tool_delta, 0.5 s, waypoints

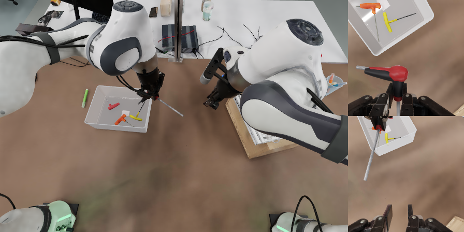R 129 520 314, -29 94 17, 49 -1 87, 29. L -82 573 367, 7 100 -6, 62 0 78, 17. Camera 864, 0 90 43, 100 0 0

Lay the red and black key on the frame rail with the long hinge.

R532474517505505489501 L457522505497494470483
